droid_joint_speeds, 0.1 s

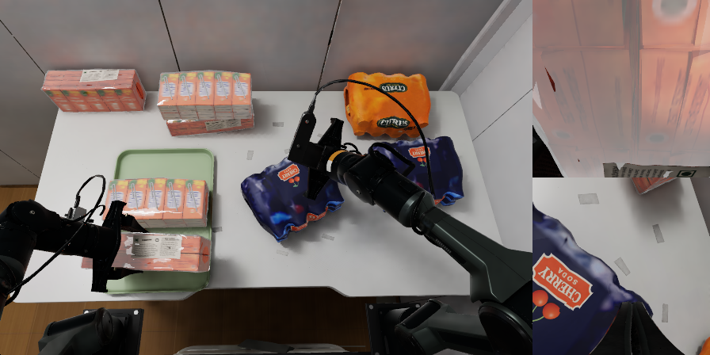R joints 30 87 -54 -7 23 -38, 346 -109 202, 56 32 -77, 82 -34 46, 0. L joints 16 65 -32 -32 73 -56, 146 231 168, 0 -51 -86, 100 -8 5, 70. Camera 2 -2 862, 40 -3 -92, -1 -100 2

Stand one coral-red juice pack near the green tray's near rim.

[0.00, 0.00, 0.00, 0.00, 0.00, 0.00, 1.00, 0.00, 0.32, 0.02, 0.06, -0.04, -0.03, 0.70]
